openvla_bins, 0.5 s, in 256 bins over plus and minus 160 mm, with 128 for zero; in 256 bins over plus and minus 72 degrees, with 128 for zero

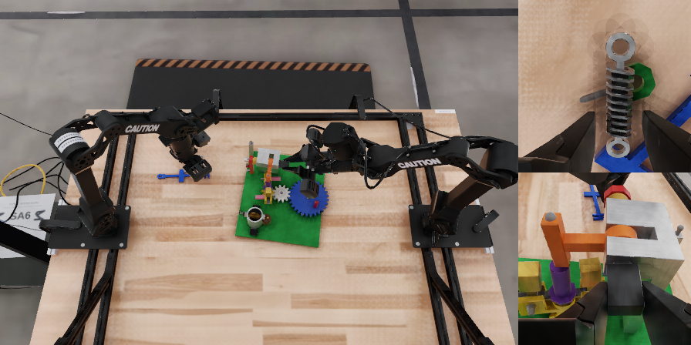R 78 -21 1017, -84 4 54, 14 -94 30, 19. L -212 -23 1141, 1 42 91, 64 69 -33, 25. Camera 1042, -1 -42 -91

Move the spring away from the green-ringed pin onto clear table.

128 128 128 128 128 128 12 129 128 128 128 128 128 0
